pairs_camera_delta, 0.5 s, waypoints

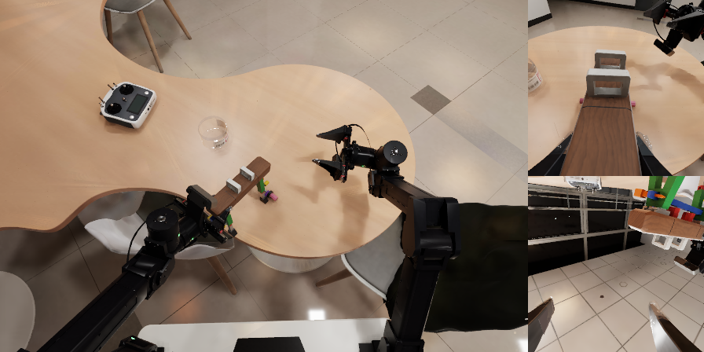R 155 -77 826, -98 -20 5, -20 86 -46, 83. L -114 74 779, 59 -46 67, 78 54 -32, 52. Camera 877, -1 -48 -88

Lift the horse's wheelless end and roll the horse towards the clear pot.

R: position x=+0 y=+0 z=+0 grip=+1 | L: position x=+23 y=+47 z=-35 rotation rx=+2.0 ry=-10.4 rz=-20.8 grip=-5
